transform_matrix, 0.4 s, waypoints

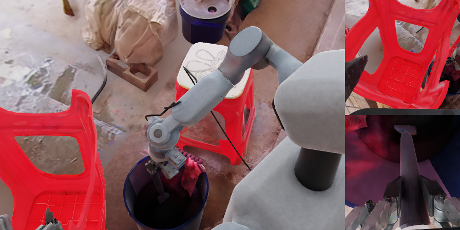R 432 46 389, 13 6 -99, -5 100 5, 25. L 289 451 1014, 75 -32 -59, -38 -93 2, 101. Camera -40 404 1634, 41 -38 -83, -69 -73 0
right matrix: -0.991 -0.049 0.128 0.432 -0.042 0.997 0.061 0.046 -0.131 0.055 -0.990 0.389; gripper: 0.025
left matrix: 0.549 -0.378 0.746 0.289 -0.209 -0.925 -0.316 0.451 0.809 0.017 -0.587 1.014; gripper: 0.101

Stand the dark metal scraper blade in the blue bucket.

right matrix: -0.993 -0.007 0.119 0.428 -0.001 0.999 0.052 0.043 -0.119 0.051 -0.992 0.345; gripper: 0.000
